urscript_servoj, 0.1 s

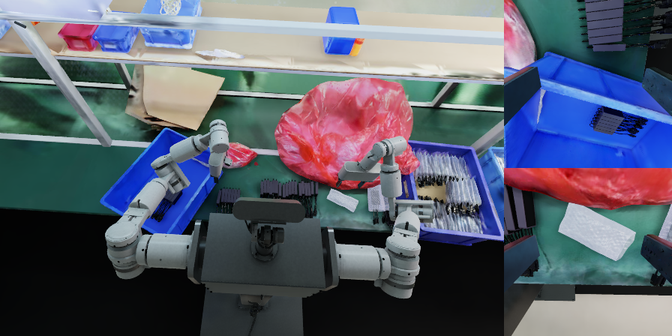R joints -48 58 79 -101 45 131 21, 424 -414 154, 5 2 -100, 1 -100 -2, 94. L joints -150 -95 150 -90 -55 122 18, 423 196 217, -1 7 -100, -99 10 1, 94. Camera -175 39 1275, 51 1 -86, 5 -100 2
servoj([-0.8393, 1.0063, 1.3789, -1.7646, 0.7937, 2.2828, 0.3597]) # right
rq_move(0) # right
servoj([-2.6170, -1.6523, 2.6198, -1.5773, -0.9621, 2.1336, 0.3220]) # left
rq_move(0) # left

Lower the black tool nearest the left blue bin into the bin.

servoj([-2.6086, -1.6631, 2.6463, -1.5788, -0.9444, 2.1376, 0.3039]) # left
